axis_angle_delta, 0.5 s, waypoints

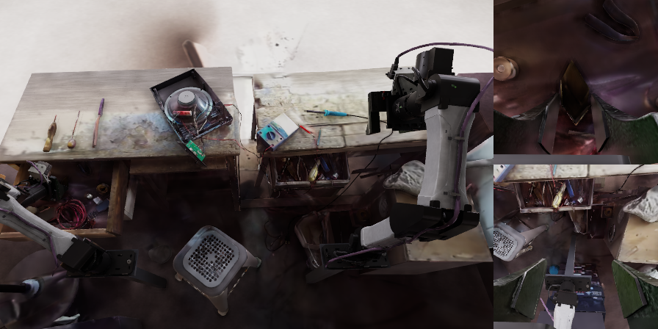R 279 -439 313, 47 1 -88, 3 -100 0, 87. L 320 688 -95, 78 -20 -59, -27 -96 -4, 41. Camera -152 -49 933, 47 -2 -88, -3 -100 0

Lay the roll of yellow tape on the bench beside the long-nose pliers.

right position: 0.0 0.0 0.0; rotation: 0.56 -0.15 -0.82 0.1
left position: 0.5 0.0 0.7; rotation: 0.72 -0.66 -0.21 0.9; gripper: 5.8
